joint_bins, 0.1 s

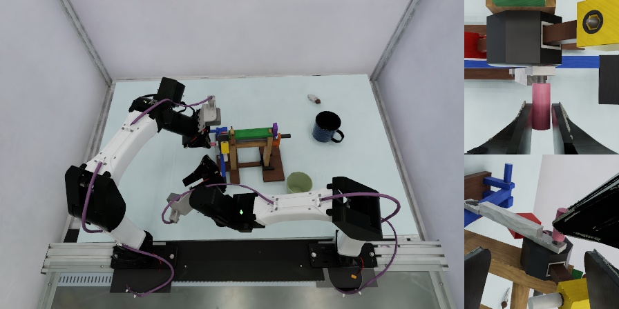R joints 80 100 64 5 46 -67, 217 100 189, 82 47 -34, 29 17 94, 62. L joints -20 91 82 -55 43 56, 300 99 197, 6 -75 -66, -100 -8 -1, 11. Camera -185 7 961, 50 2 -87, 0 -100 -3

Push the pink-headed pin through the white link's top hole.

128 128 128 128 128 128 183 128 128 127 130 130 128 0
